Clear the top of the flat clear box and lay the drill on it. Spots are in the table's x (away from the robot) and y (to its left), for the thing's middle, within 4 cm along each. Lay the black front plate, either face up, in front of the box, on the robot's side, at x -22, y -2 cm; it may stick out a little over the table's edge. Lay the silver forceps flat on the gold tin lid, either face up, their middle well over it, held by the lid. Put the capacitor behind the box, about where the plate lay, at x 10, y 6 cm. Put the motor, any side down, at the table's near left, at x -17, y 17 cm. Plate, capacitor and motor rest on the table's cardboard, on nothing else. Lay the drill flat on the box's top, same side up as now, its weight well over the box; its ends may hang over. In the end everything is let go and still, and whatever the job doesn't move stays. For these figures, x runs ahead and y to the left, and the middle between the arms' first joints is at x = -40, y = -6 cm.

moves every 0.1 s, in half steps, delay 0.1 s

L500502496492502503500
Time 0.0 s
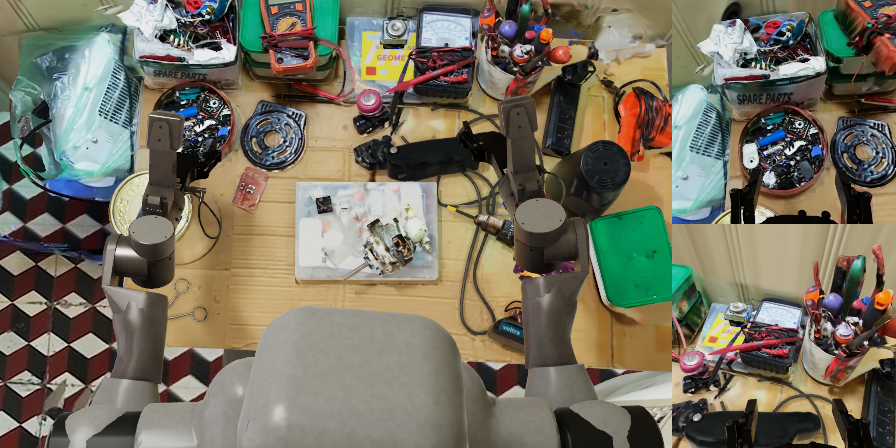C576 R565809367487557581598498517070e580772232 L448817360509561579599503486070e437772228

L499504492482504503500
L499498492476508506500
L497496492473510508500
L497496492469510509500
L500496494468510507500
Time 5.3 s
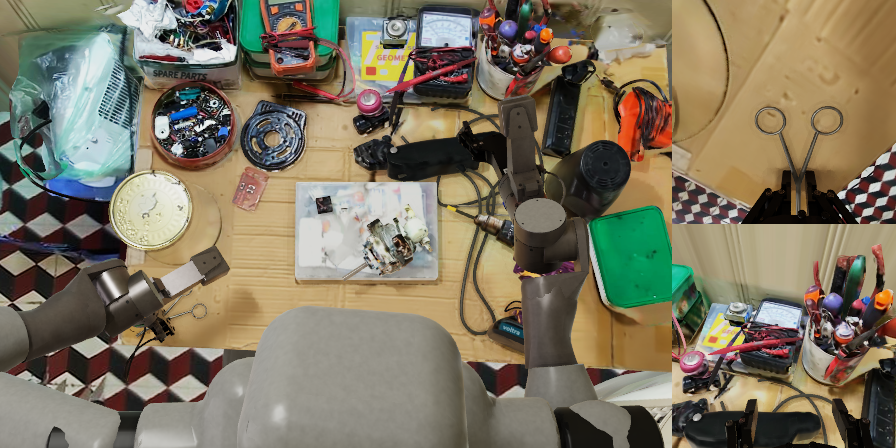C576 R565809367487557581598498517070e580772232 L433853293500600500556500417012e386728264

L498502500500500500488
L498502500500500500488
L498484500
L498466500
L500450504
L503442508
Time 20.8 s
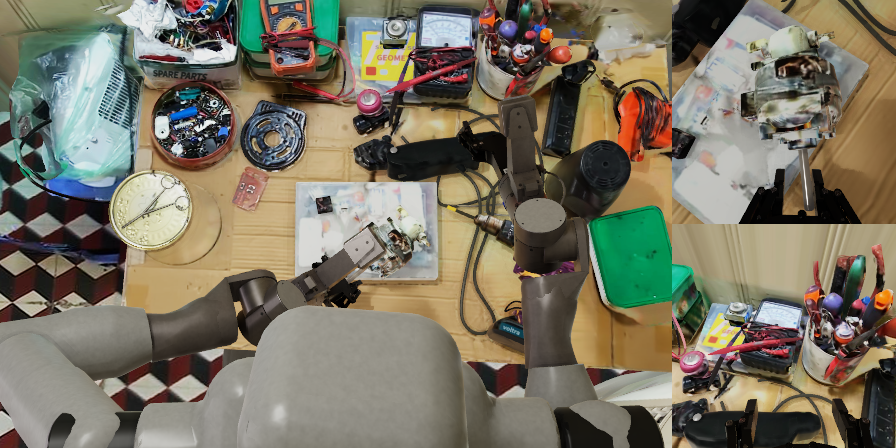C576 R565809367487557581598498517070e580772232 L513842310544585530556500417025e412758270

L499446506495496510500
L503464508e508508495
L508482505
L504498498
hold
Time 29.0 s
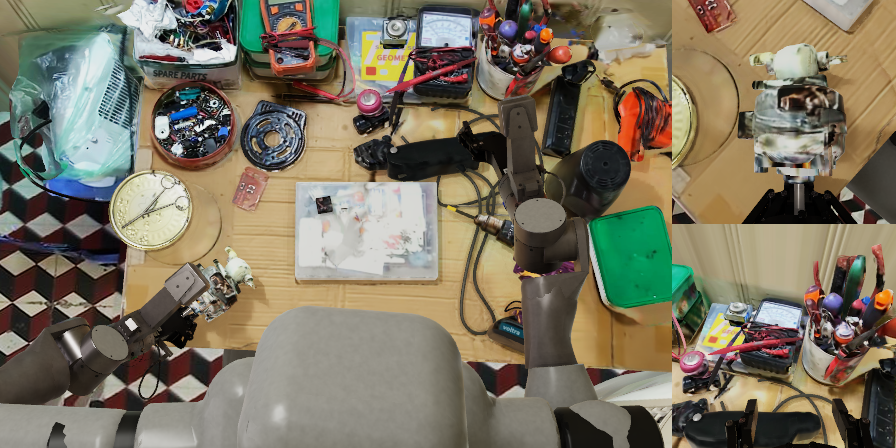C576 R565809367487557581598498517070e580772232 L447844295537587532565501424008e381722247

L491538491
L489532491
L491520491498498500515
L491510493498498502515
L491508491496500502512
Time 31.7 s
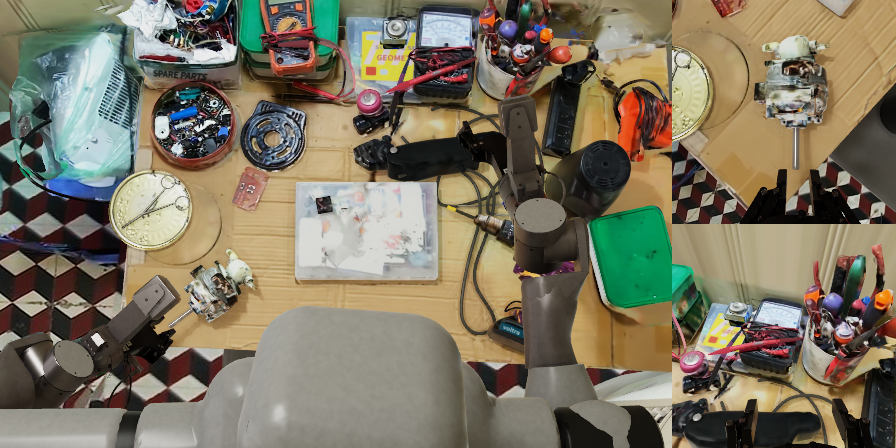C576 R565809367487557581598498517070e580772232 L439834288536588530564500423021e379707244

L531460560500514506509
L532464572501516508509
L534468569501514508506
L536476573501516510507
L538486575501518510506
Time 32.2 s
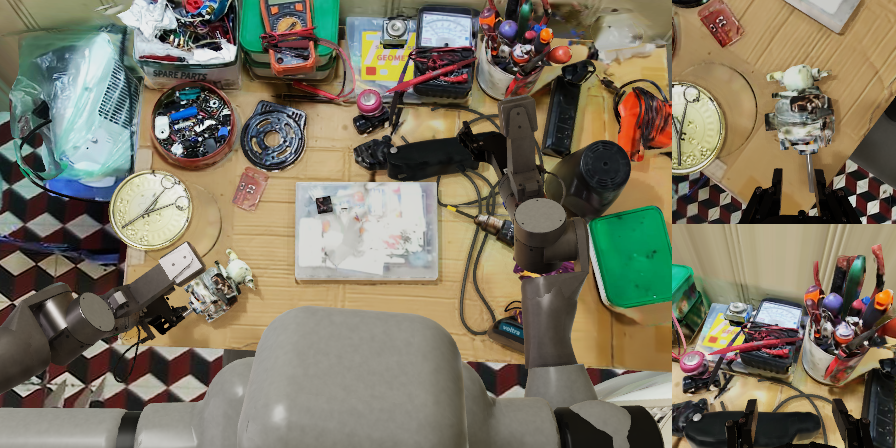C576 R565809367487557581598498517070e580772232 L445827299532592522554501416030e379711246

L539488579503518508500
L535492577501518510507
L535494579501518510506
L535494579501516510500
L535496577501516510507
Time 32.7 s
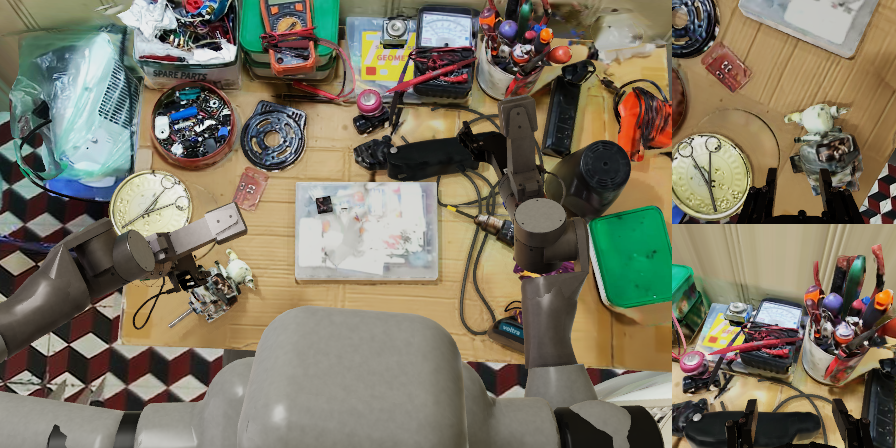C576 R565809367487557581598498517070e580772232 L454827315526595515539503408040e383724257

L536498575499518510507
L534498573499516510505
L532504574499516510505
L532512574499518512500
L530516570499516512500
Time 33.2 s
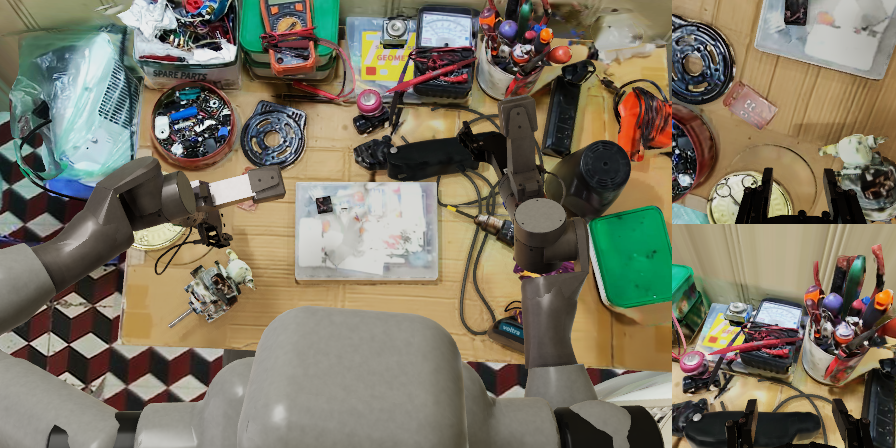C576 R565809367487557581598498517070e580772232 L462828331519598508524503403049e393733275

L530518570499516510500e558516567
L530522570499518510500e562514565
L530524566499516510500
L530524566499516512505
L527524564499514512505
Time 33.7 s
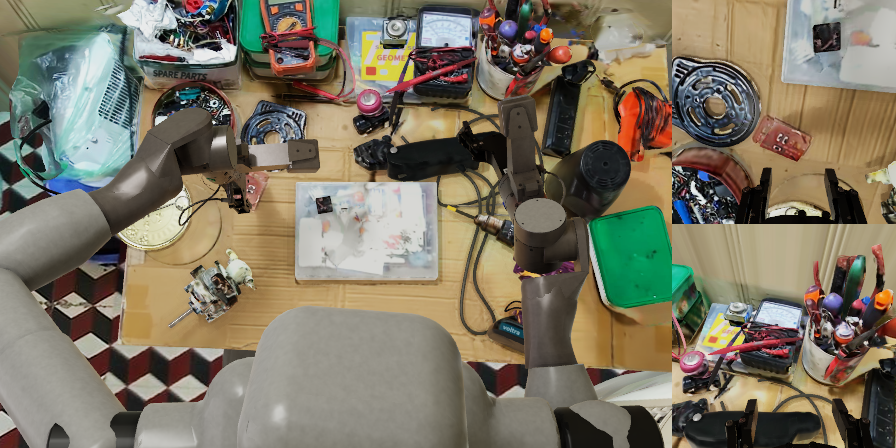C576 R565809367487557581598498517070e580772232 L470834346511599503509502400051e408736291

L525520558499514510500
L516514543500510506500
L511510535500506506500
L509510531500506506500
L513508531500508504500
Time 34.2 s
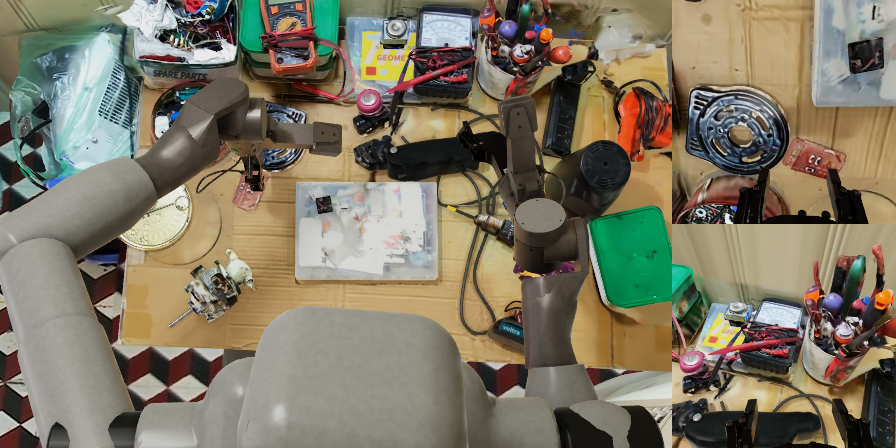C576 R565809367487557581598498517070e580772232 L475839356504600501499501400055e422737301

L508506525500506504500
L506504522
L505504518500504504500
L505504518
L506502520500504502500
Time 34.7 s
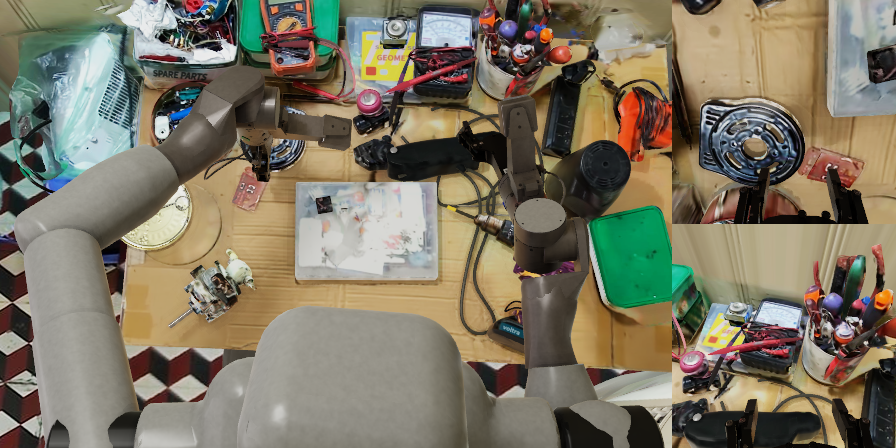C576 R565809367487557581598498517070e580772232 L477841360501600500495500400055e429737304

L505502518
L503500514
L501498508
L499498506
L498498504
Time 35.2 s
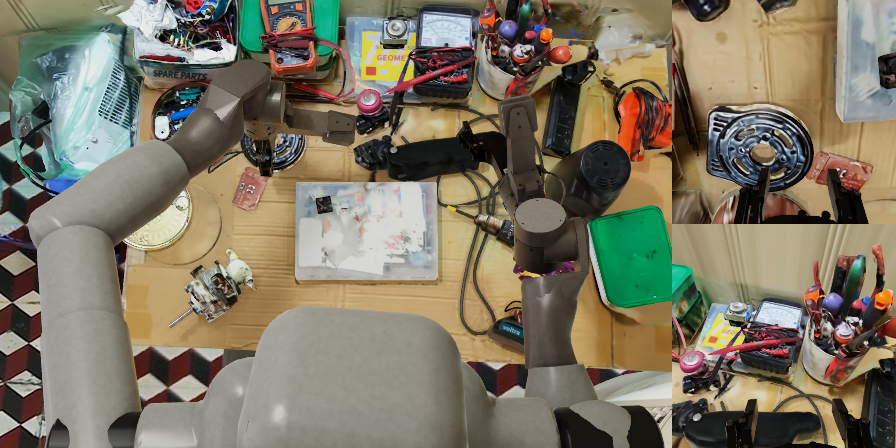C576 R565809367487557581598498517070e580772232 L478842363501600499493500400055e433737305

L498498504
L500498504
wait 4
L502516502500496502500
L504534504500490502500
L504544500500492500500
L502544496
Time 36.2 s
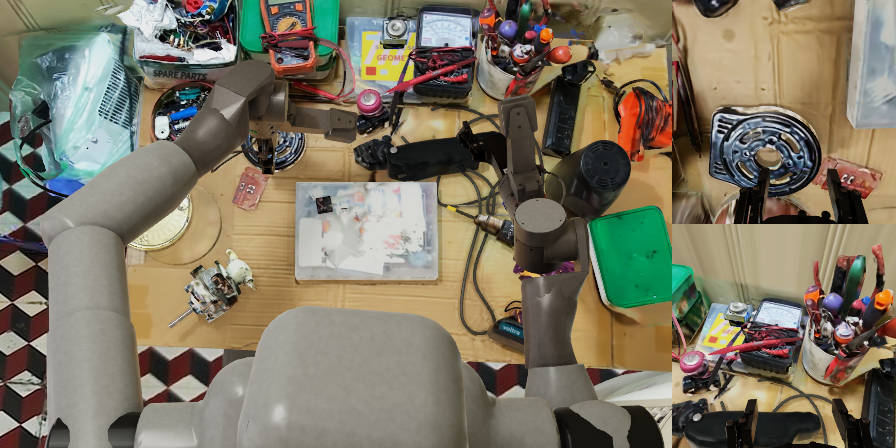C576 R565809367487557581598498517070e580772232 L478845364500600501496501400055e436739305

L502536496
L502530496
L502516496498498500460
L500506496498498500460
L502502498500500500460
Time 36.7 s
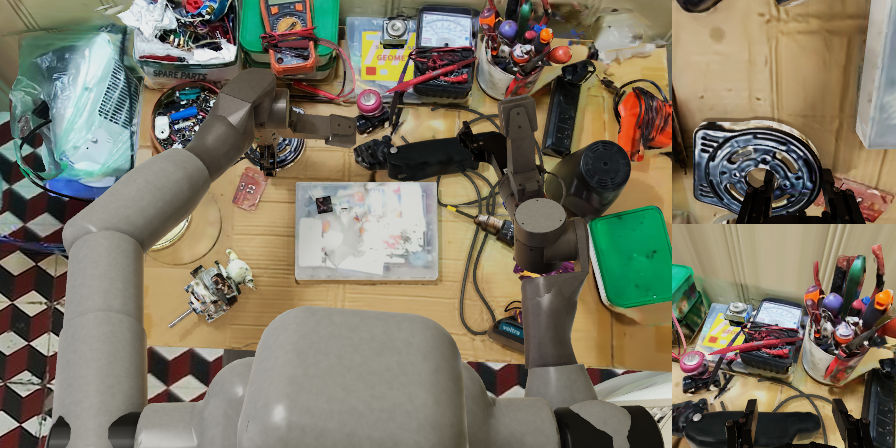C576 R565809367487557581598498517070e580772232 L478852364500600500498500400043e441742304

L502502496500500500460
L502502496500500498460
L502502496500500498460
L500480498
L500458498
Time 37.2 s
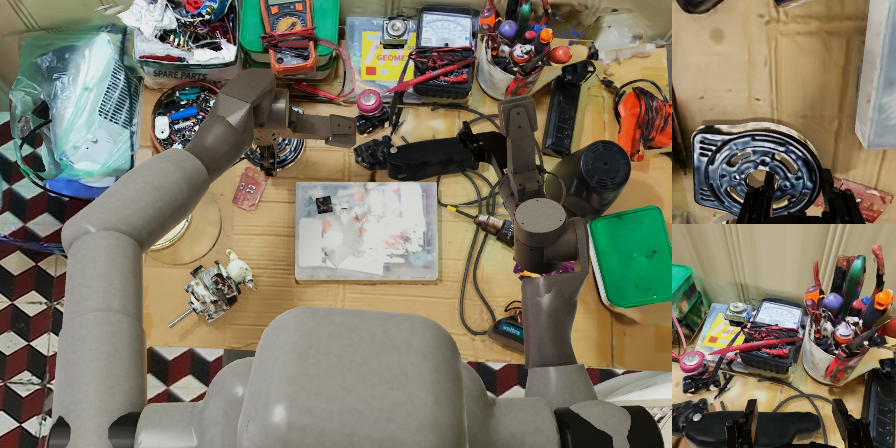C576 R565809367487557581598498517070e580772232 L478851364500600500498500400043e440742304

L502436504
L504428506
L504452506
L504480506
L502496500
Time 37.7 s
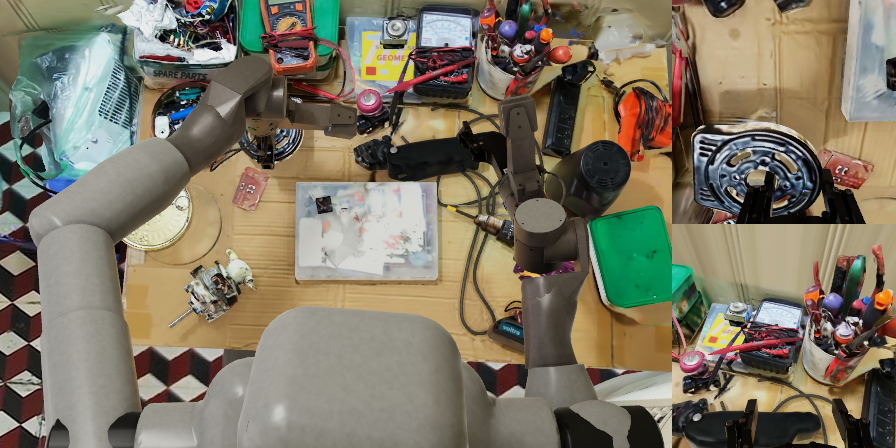C576 R565809367487557581598498517070e580772232 L478840364500600500498500400043e433737305

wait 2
L508498473498498500490
L516498447500496500490
L524500430500498500490
L526500424498498498490
L526500428500498498490
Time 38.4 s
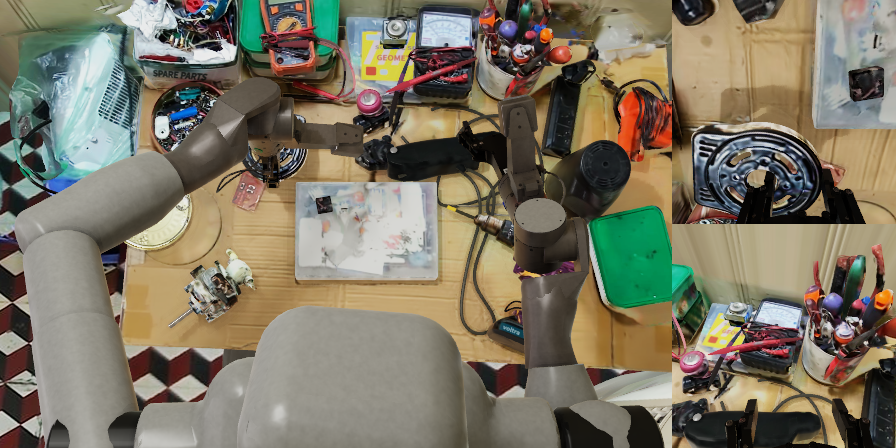C576 R565809367487557581598498517070e580772232 L481839354499600500501500400043e428738303

L522500428500496498490
L524500424
L524500426500498498490
L524500426500496498490
L524500424
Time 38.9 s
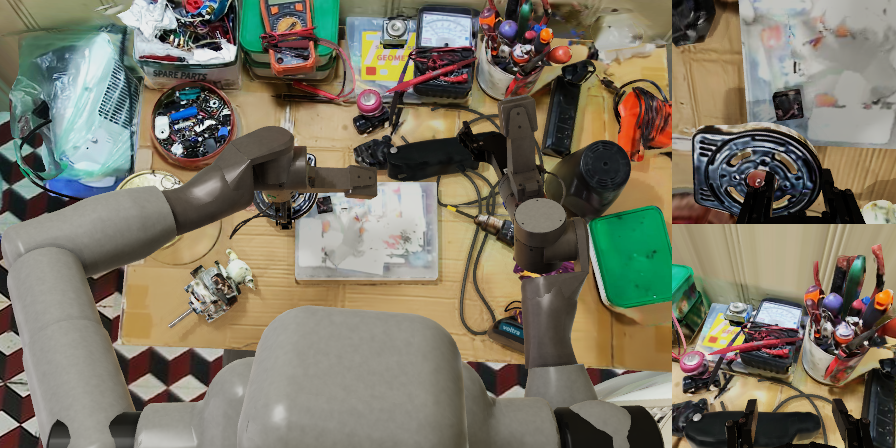C576 R565809367487557581598498517070e580772232 L486839336500600501504501400043e422742298

L524500426498498498490
L524500426498496500490
L524502426
L522502426500498500490
L514500429504498504490e518442551
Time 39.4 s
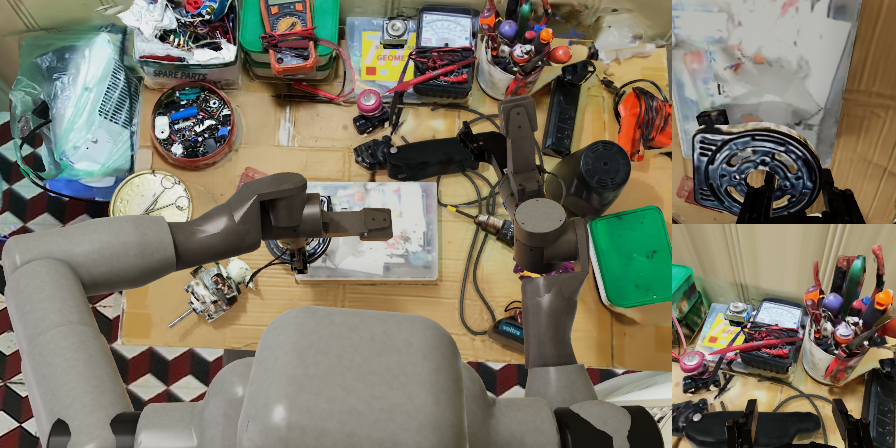C576 R565809367487557581598498517070e580772232 L492840318502600498508498400043e421744295

L512500421504496506490e521464534
L513502415502498504490e520488518
L517504416502500502490
L520504422500500502490
L524506422498496500490e517530487
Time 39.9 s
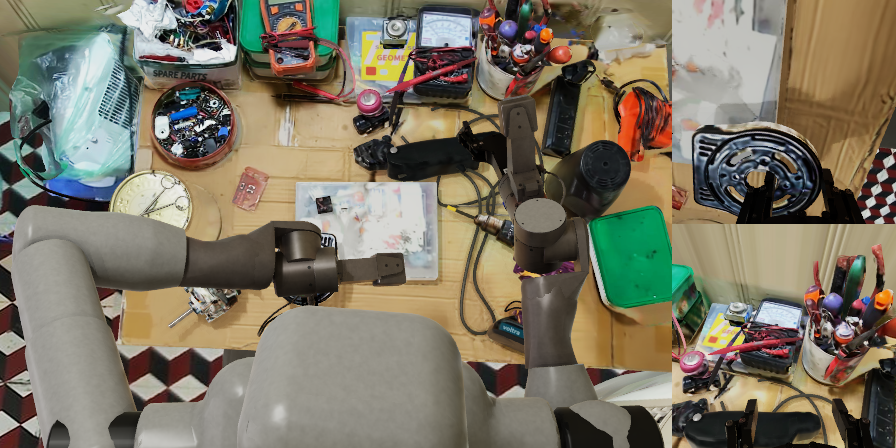C576 R565809367487557581598498517070e580772232 L496840301500600501512501401043e425741300

L524512426
L522520424498498498490
L522520426
L518532446498498498490e530516500
L513546465e535502513
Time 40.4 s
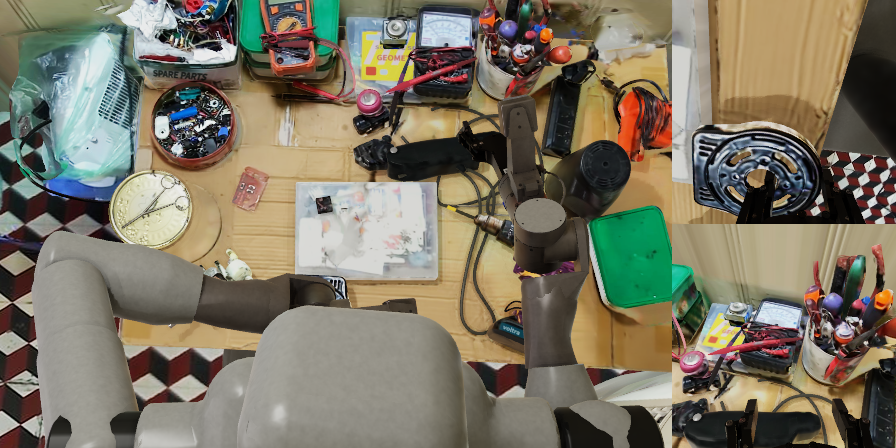C576 R565809367487557581598498517070e580772232 L502844284500600500515500401043e428749295

L497544492
L496532500
L498516502502500502515e517492513
L498506498500500502515e513490513
L498502500500500500513
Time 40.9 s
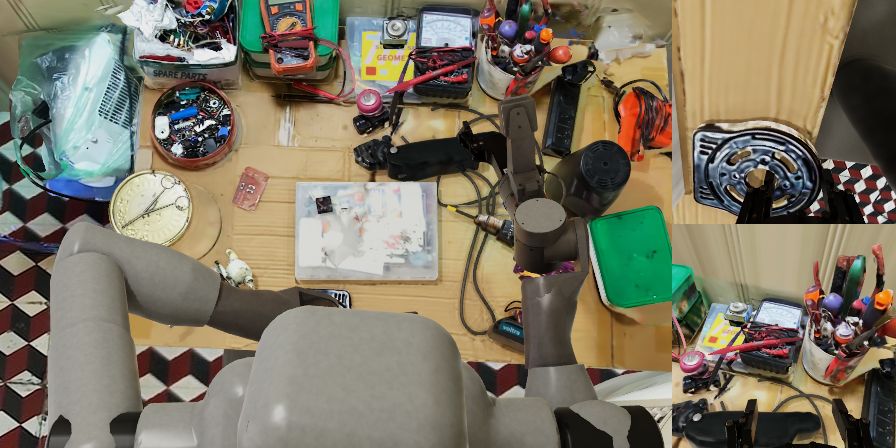C576 R565809367487557581598498517070e580772232 L502851281500600500515500401048e434749297

L498500504
hold
hold
hold
L500480500
L500462500
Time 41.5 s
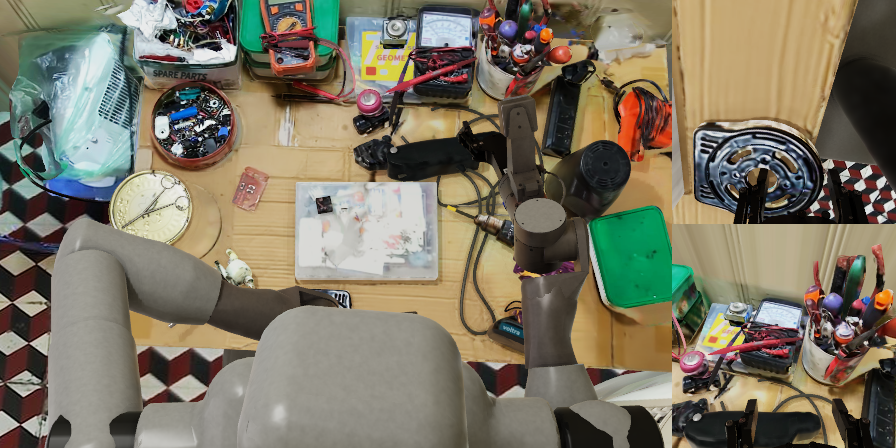C576 R565809367487557581598498517070e580772232 L502851281500600500516500401056e434748298

L504442502e498464526
L504432502e503452536
L503454508
L504484506
hold
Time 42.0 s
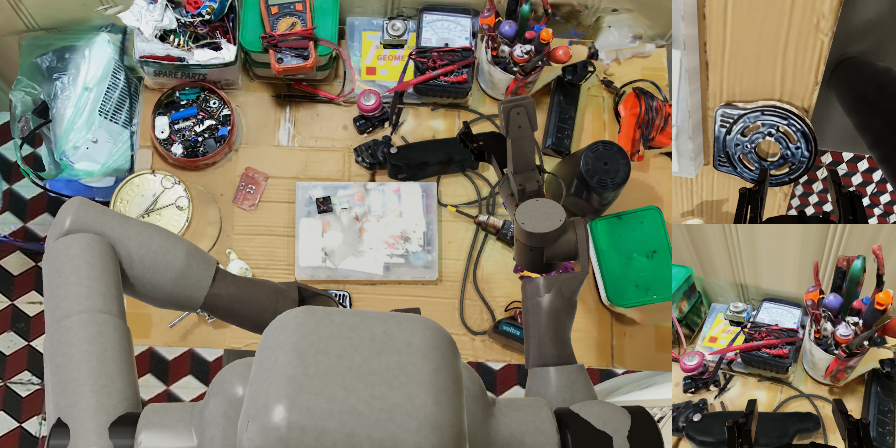C576 R565809367487557581598498517070e580772232 L502840281500600500516500401056e433741303

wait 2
L500498528
L499496556
L497492583504498498500
L497492583504496496500e505438534
L496494579e513434535
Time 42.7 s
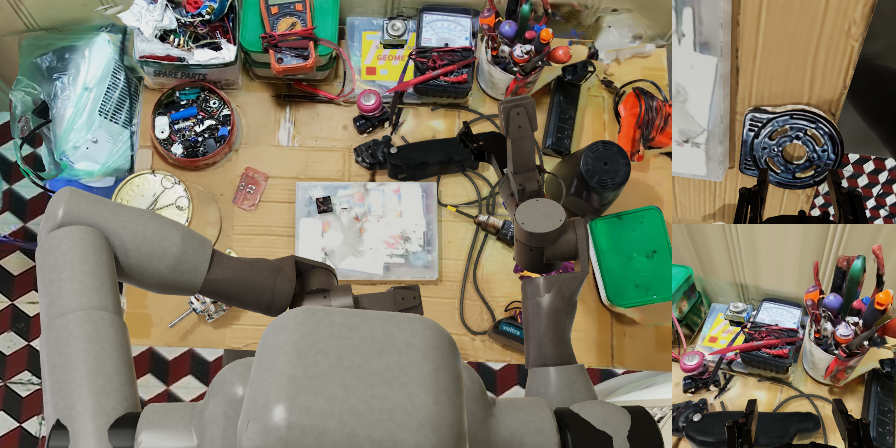C576 R565809367487557581598498517070e580772232 L502839291502600499516499401056e432737305

L493494585504500500495
L495494581504500498495
L496494579
L494494577502496498500e511458517
L496494579e515456517
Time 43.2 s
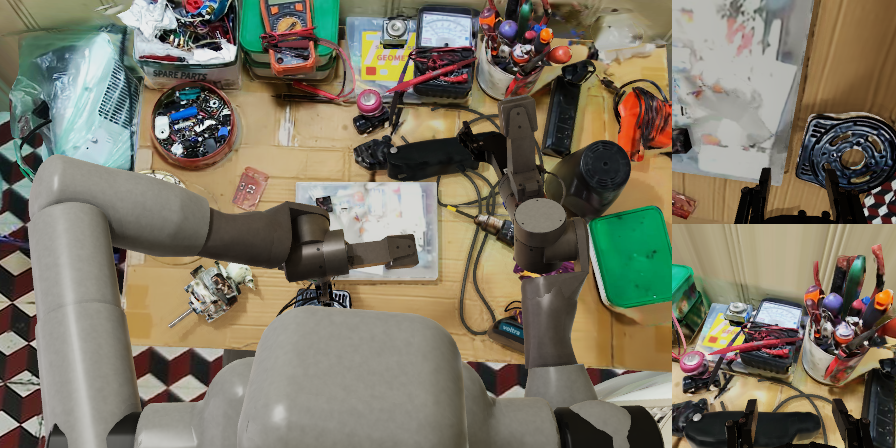C576 R565809367487557581598498517070e580772232 L502838309505600500517499401052e434725311

L495494581504498500500
L496494579504498498500
L496494575
L496494569
L498496548502500498500
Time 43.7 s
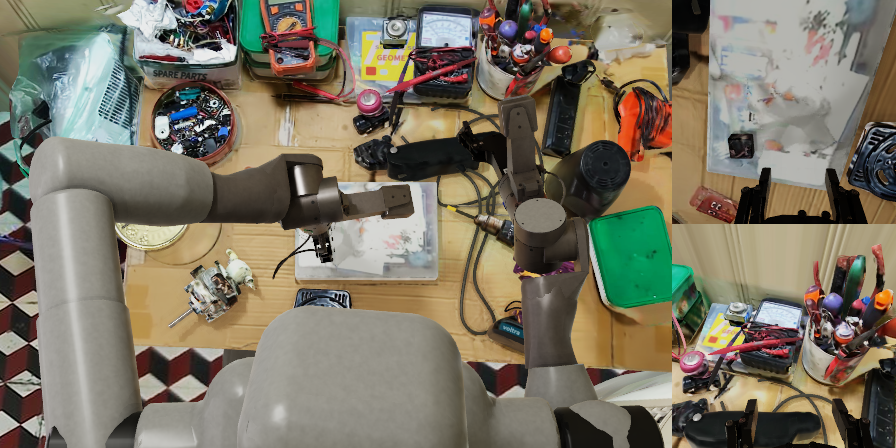C576 R565809367487557581598498517070e580772232 L501836327506600500518499402052e437718313

L497498540502500498494
L497500534502498498494
L499498534
L498498526
L500498522
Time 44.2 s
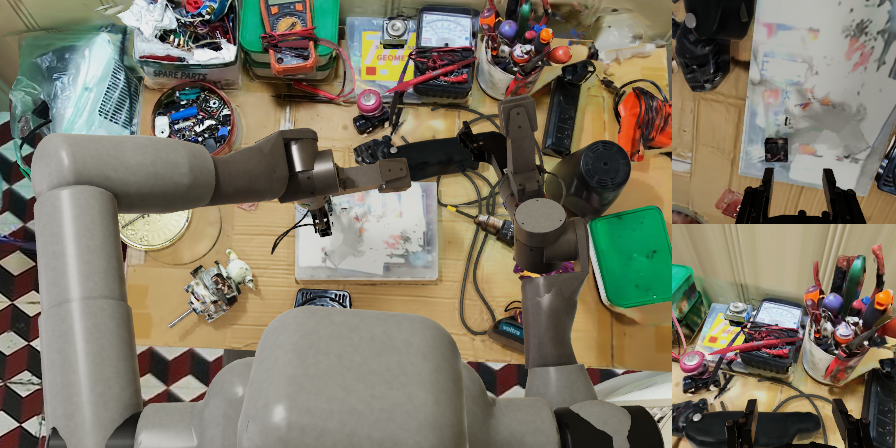C576 R565809367487557581598498517070e580772232 L501836335508600501519500402047e438716314

L500498520
L499498518e496510498
L499498518e494510497
L501500512
L501502508
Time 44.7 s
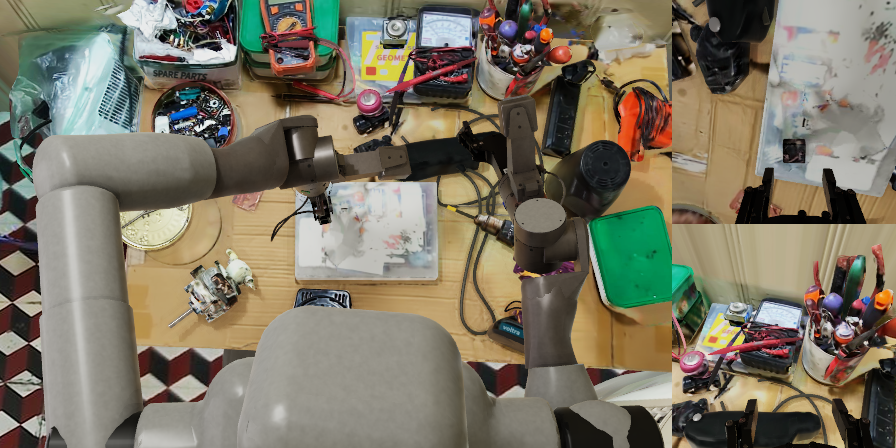C576 R565809367487557581598498517070e580772232 L501835340508600502519500402047e439716314

L502502504
hold
hold
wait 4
L502524500
L502548500
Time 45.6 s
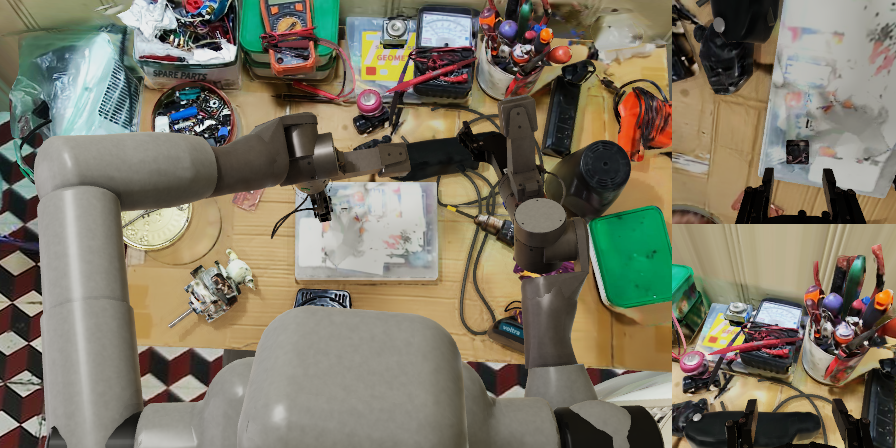C576 R565809367487557581598498517070e580772232 L501836341508600502519501402047e440717314

L500556496
L500552498
L500530498e503532492
L498512498500500500460e493518493
L502500498498500498460
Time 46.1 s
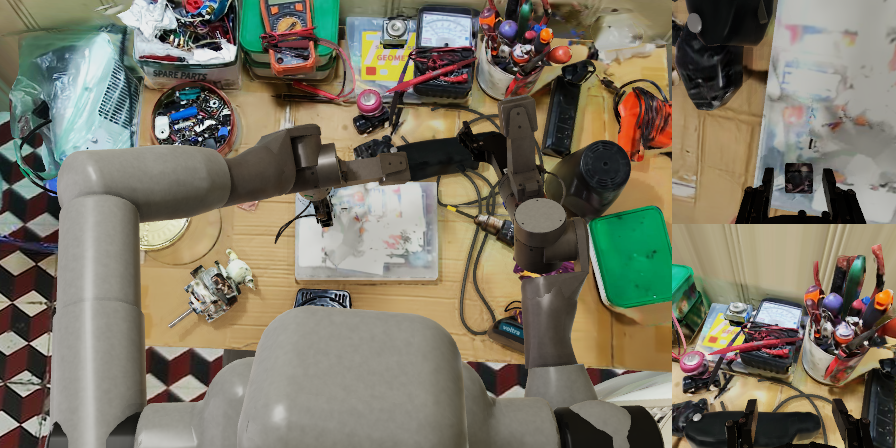C576 R565809367487557581598498517070e580772232 L501846341508600502518501402040e443724312

L500498500500500500466
L498500502500500500476
L498500502500500500476
L500500500500500500476
L498484502
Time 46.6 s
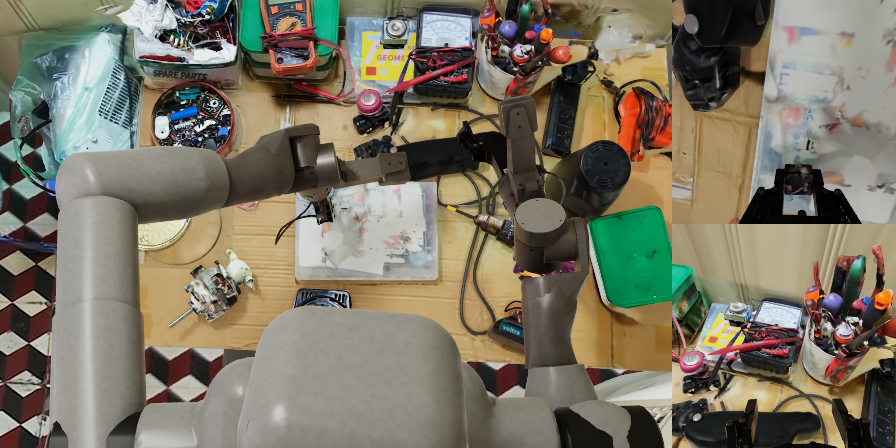C576 R565809367487557581598498517070e580772232 L502846341509600501518500402025e442725312

L498468502
L502454502
L504448502
L504466502
L502486504e490500499
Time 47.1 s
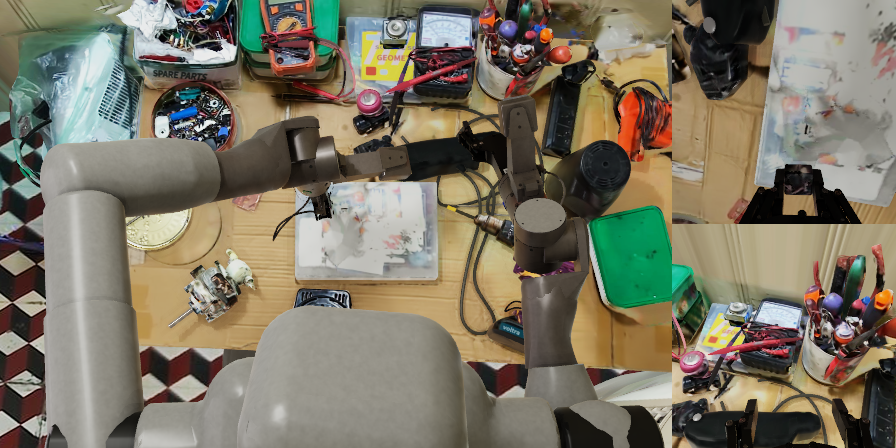C576 R565809367487557581598498517070e580772232 L501838341508600502518500402025e440720313

Le494506497
L503502494
L503502494
L504500496
hold
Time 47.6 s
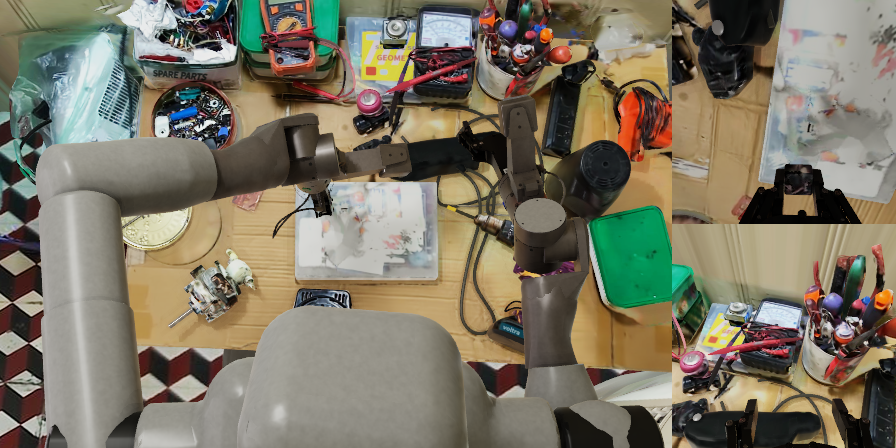C576 R565809367487557581598498517070e580772232 L501837341508600502518500402025e439720313

hold
L487504517
L473510534
L452514556
L447512565
L453510558
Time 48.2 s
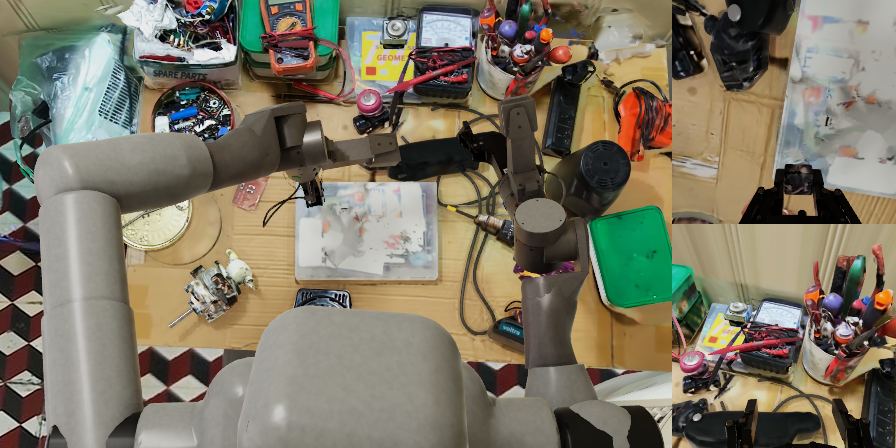C576 R565809367487557581598498517070e580772232 L497839347509600500517499402025e439720313

L455512558
L455514560
L452514556e501522494
L452518554e503530492
L456524554
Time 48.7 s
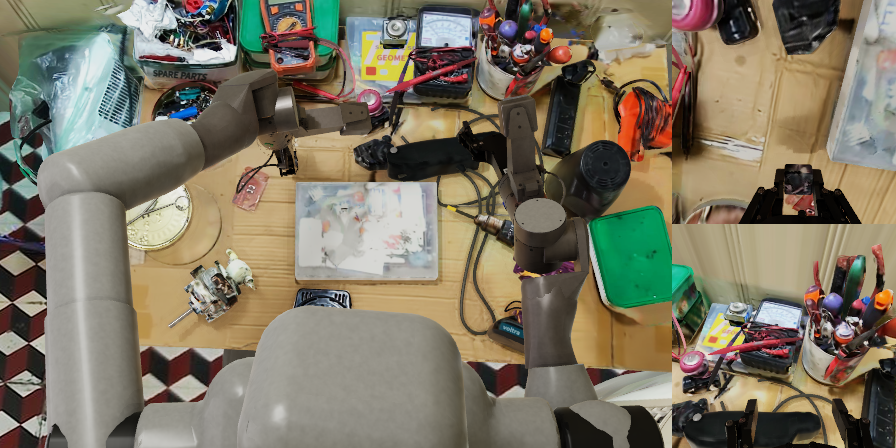C576 R565809367487557581598498517070e580772232 L486842361508600501517500401025e440722313

L460520549
L473528532
L482538520
L489538507
L492528503
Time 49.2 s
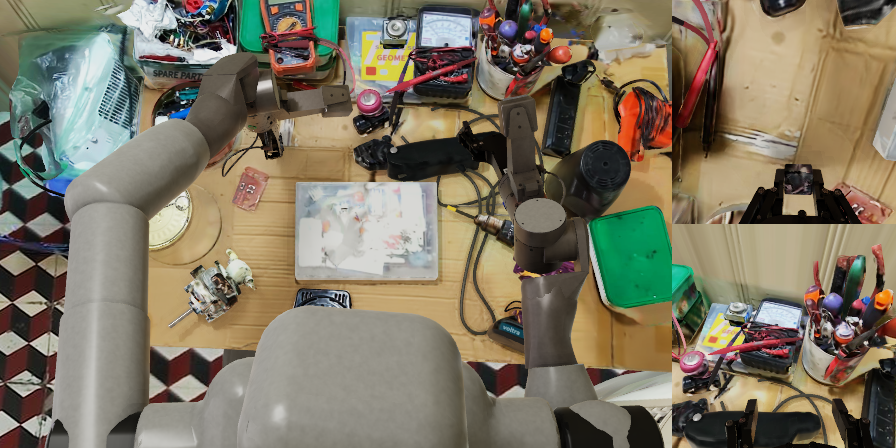C576 R565809367487557581598498517070e580772232 L480849369509600501518500402025e446730311

L496514502500500500520
L496504502500500500520
L494500502500498502517
L494500502
L496500504
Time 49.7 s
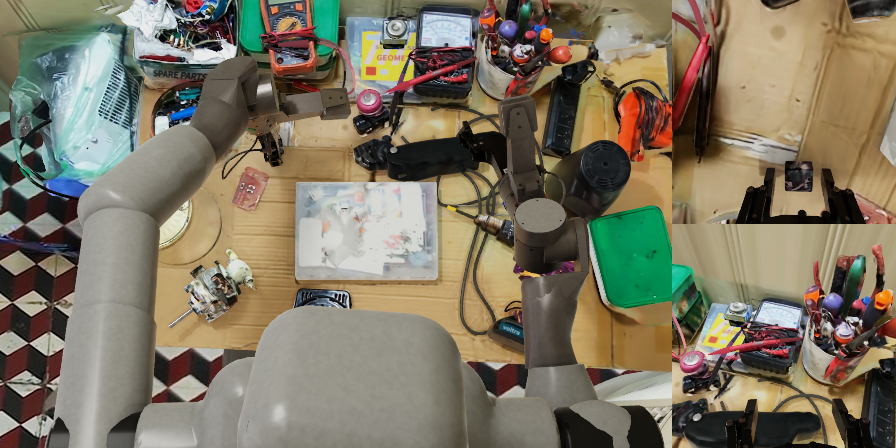C576 R565809367487557581598498517070e580772232 L480852369509600501518500402044e448733310

L496500502
Le492506497
L498484500
L502466498
L496446504
